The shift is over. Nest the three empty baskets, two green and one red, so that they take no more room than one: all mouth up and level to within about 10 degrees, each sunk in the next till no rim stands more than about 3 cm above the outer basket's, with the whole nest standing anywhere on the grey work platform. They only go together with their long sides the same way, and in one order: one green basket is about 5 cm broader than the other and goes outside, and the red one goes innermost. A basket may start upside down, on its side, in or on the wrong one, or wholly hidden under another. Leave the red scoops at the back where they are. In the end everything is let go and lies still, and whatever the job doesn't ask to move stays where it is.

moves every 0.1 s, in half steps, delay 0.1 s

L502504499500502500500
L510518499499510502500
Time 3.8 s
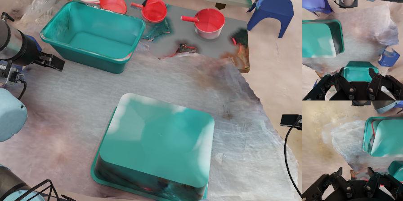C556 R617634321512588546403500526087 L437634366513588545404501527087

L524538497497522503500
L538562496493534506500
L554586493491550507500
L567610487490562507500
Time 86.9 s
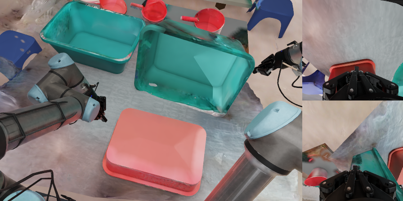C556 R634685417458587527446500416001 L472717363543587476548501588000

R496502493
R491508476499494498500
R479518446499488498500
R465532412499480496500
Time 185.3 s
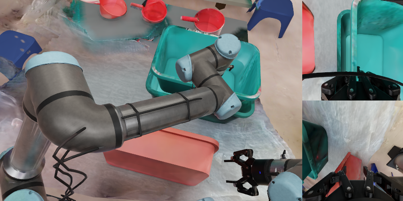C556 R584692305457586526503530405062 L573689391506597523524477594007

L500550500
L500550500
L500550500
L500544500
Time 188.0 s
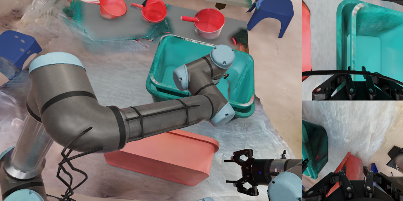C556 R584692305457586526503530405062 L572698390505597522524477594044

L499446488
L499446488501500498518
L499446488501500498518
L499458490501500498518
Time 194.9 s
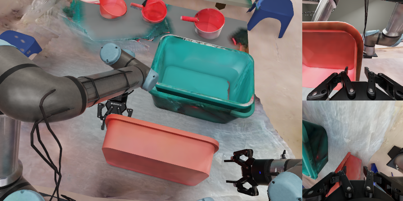C556 R584692305457586526503530405062 L480706344485547413401499517062

L498504486500500500460
L499502490500500500460
L500500494500500500460
hold
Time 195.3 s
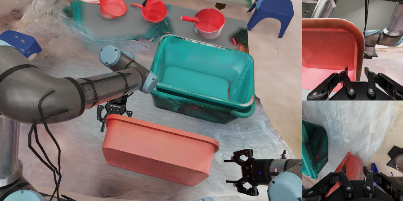C556 R584692305457586526503530405062 L479707342485547413401499517057

L502498499502500499460
L500498500502500499464
L500498500502500499478
L500498500500500500478
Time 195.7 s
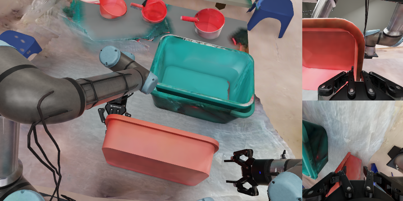C556 R584692305457586526503530405062 L480707342485547413401499517019

L500500500500500500483
L500500500500500500491
L500500500500500500491
L500500500500500500491
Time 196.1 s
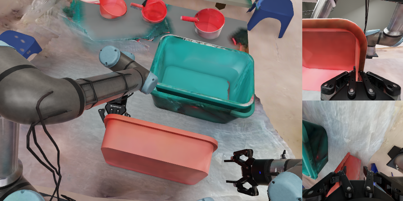C556 R584692305457586526503530405062 L480707342485547413401499517009

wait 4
L500490500
L500478500
L500468500
L501460502
L501466502
L501476502
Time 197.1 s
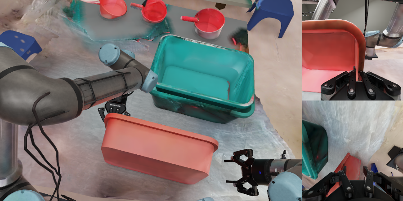C556 R584692305457586526503530405062 L479704342485547413401499517009

L501486502
L501492502
L501496502
hold
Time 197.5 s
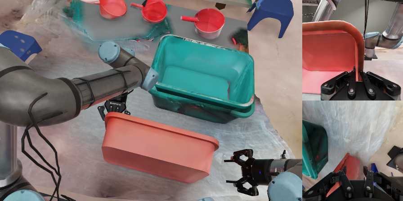C556 R584692305457586526503530405062 L480702342484547413401499517009

hold
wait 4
L500494500
L499486498
L499478498
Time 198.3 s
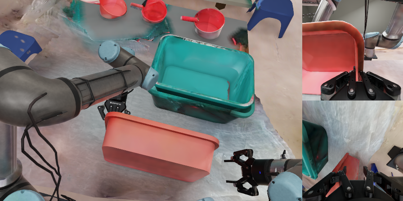C556 R584692305457586526503530405062 L480701342485547413401499517009

L499472498
L500470500
L500470500
L500468500
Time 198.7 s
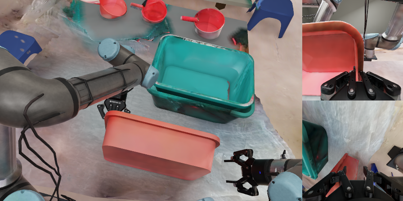C556 R584692305457586526503530405062 L479699342485547413401499517009

L500468500
L500476500
L500482500
L500490500
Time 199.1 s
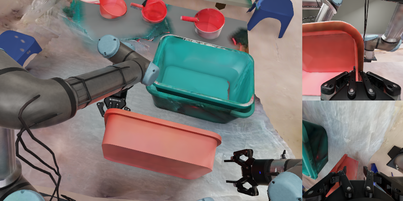C556 R584692305457586526503530405062 L480695342485547413401499517009

L499494498
hold
hold
hold
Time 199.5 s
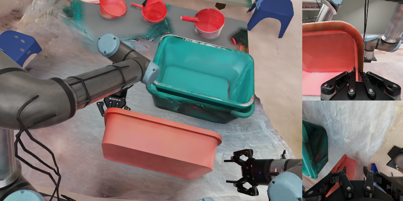C556 R584692305457586526503530405062 L479694342485548413401499517009

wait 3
L502492508504502493491
L504466530520504469491
L505424563545512438491
L504368596574520407491
L497308621601532386491
L486256629622542379491
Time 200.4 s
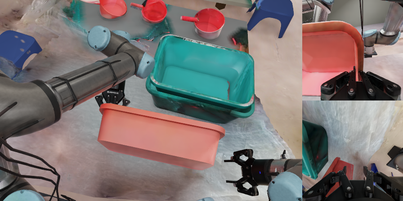C556 R584692305457586526503530405062 L480687348493563422404517522009

L484294600600534405491
L472276587603536415491
L466284566597532431491
L468312548582528446491
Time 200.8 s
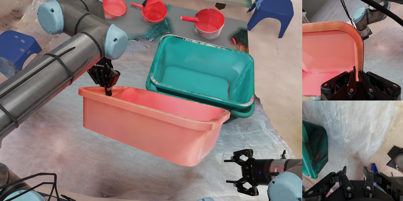C556 R584692305457586526503530405062 L478661361518588456423541549009

L474362532560520462491
L483412519537512477491
L491452511520506488491
L495476505511502495491
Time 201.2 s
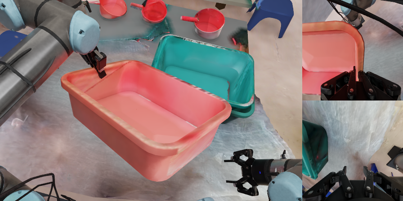C556 R584692305457586526503530405062 L475643365532592479436538567009

L497488505
L499494502
hold
hold
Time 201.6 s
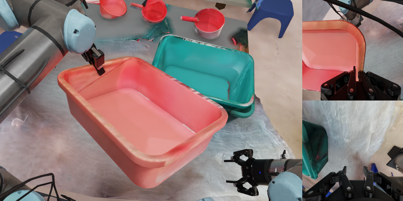C556 R584692305457586526503530405062 L475640366533593482437536568009

hold
L508504514501498502491
L529510550504492505491
L561520606511482511491
L601530667521472517491
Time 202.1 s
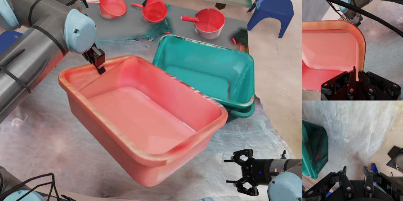C556 R584692305457586526503530405062 L476641368533593483436535568009

L646542723530460519491
L625536687525466516491
L658546713531458514491
L686554726536450509491
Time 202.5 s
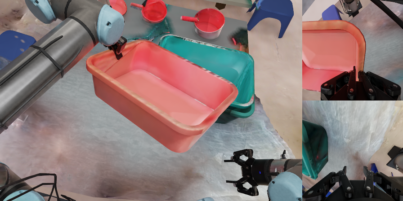C556 R584692305457586526503530405062 L489644390527596497425524562009

L655546683531460506491
L681554694534454501491
L693558691536450496491
L656548647528460496491
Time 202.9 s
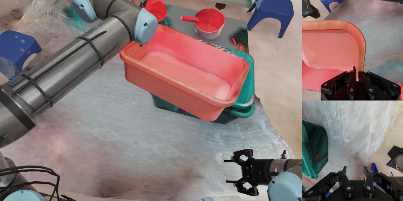C556 R584692305457586526503530405062 L508650414523596514414513549009

L662550641529458492491
L648548620526464491491
L625540596523470492491
L589530566515478494491
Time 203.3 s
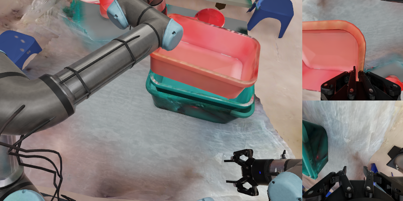C556 R584692305457586526503530405062 L528656432522593530407510535009

L557520540509486495491
L531512520503492497491
L517508510
L509504504
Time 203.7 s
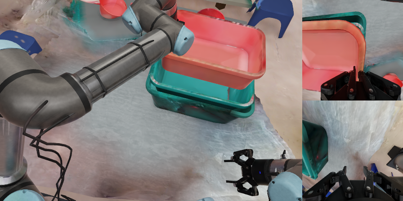C556 R584692305457586526503530405062 L536659438521591536405511529009

L507504502
L504502501
hold
hold
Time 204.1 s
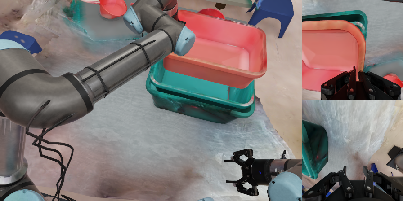C556 R584692305457586526503530405062 L537659439521591537405511528009

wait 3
L499512498
L499522498
L499534498
L502542499498498501491
L502546499
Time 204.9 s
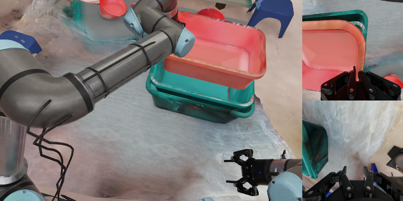C556 R584692305457586526503530405062 L537661439521591536405511528009

L502550499
L502550499
L500550500
L500550500
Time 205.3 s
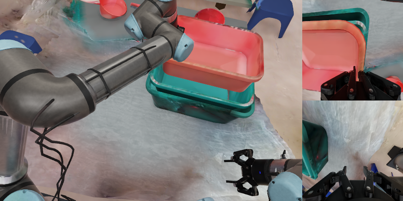C556 R584692305457586526503530405062 L537666439521591536404511527009

L500550500
L500550500
L500550500
L500550500
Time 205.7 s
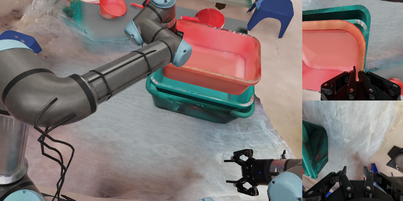C556 R584692305457586526503530405062 L537673439521591536404511527009

L500550500
L500550500
L500550500
L500550500
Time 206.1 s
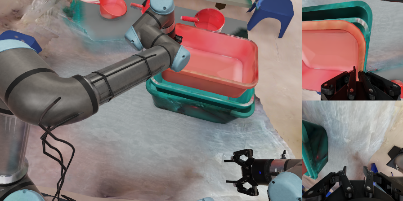C556 R584692305457586526503530405062 L537678439521591536404511527009

L499550498
L499550498
L499552498
L500552500
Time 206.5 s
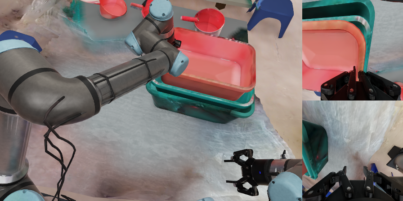C556 R584692305457586526503530405062 L537683438521591536404511527009

L498550501
L498550501
L498550501
L498550501
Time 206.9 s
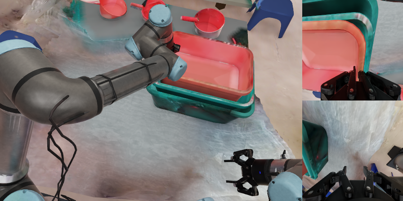C556 R584692305457586526503530405062 L537690438521591536404511527009

L498548501
L498542501
L498538501
L498532501
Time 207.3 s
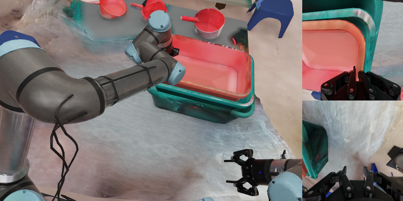C556 R584692305457586526503530405062 L537695438521591536404511527009

L498530501
L498522501500498500525
L498516501500498500525
L498510501500498500525
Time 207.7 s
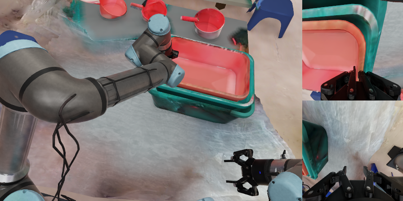C556 R584692305457586526503530405062 L537698438521591536404511527009

L498506501501498502525
L498504501501500502520
L494506500
L496506499
